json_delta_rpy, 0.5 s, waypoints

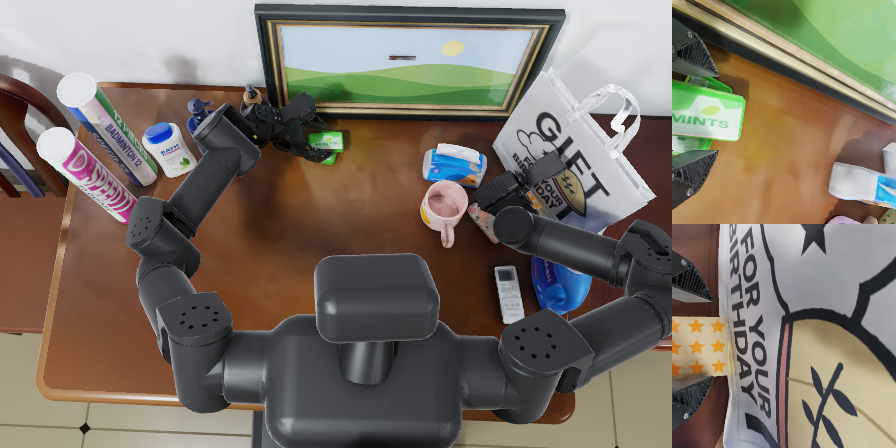R 426 -388 48, 26 -46 -85, -87 -49 0, 69. L 562 86 44, 18 -67 -72, -97 -26 0, 68. Camera -47 36 1352, 29 1 -96, 4 -100 0

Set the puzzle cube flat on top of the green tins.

{"right": {"position": {"x": -1.8, "y": 2.0, "z": 4.1}, "rotation": {"roll": 0.0, "pitch": 0.0, "yaw": -0.2}, "grip": 0.37}, "left": {"position": {"x": -47.3, "y": 29.5, "z": 55.7}, "rotation": {"roll": -3.8, "pitch": -0.9, "yaw": -2.6}, "grip": 0.75}}
